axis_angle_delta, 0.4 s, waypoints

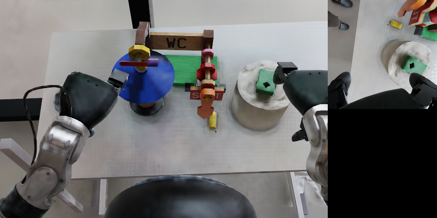R 308 -196 154, 13 15 -98, 96 22 16, 95, tips -20 28 130, -23 138 129, -50 44 61. L 301 131 164, 19 -19 -96, 81 -53 26, 82, tips 35 39 121, 37 134 128, 53 42 46. Camera -8 5 766, 46 3 -89, 1 -100 -3

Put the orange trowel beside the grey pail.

left position: 0.9 -6.1 1.1; rotation: 0.49 -0.38 -0.78 20.6; gripper: 5.8; thumb: -0.2 0.9 0.1; index: -0.1 -0.9 0.1
